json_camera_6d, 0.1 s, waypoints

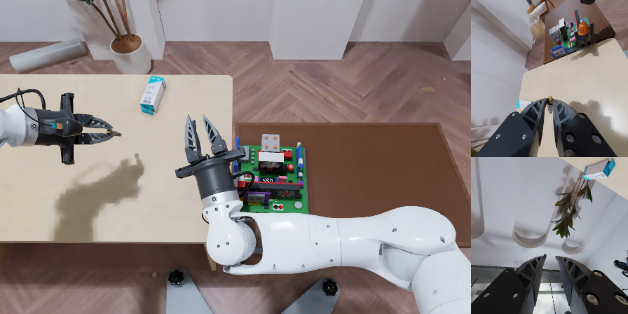R -80 -68 655, -27 -93 26, -93 32 18, 24. L -301 -58 732, 59 0 81, -2 100 2, 11. Camera 814, 0 -51 -86
{"right": {"position": [-0.080, -0.068, 0.655], "rotation": [0.253, 0.192, 0.948, -0.930, 0.320, 0.183], "gripper": 0.024}, "left": {"position": [-0.301, -0.058, 0.732], "rotation": [0.806, 0.025, -0.592, -0.018, 1.000, 0.018], "gripper": 0.011}}

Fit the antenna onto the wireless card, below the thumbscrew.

{"right": {"position": [-0.080, -0.069, 0.655], "rotation": [0.258, 0.193, 0.947, -0.928, 0.321, 0.188], "gripper": 0.024}, "left": {"position": [-0.280, -0.066, 0.723], "rotation": [0.782, -0.012, -0.623, 0.013, 1.000, -0.002], "gripper": 0.000}}
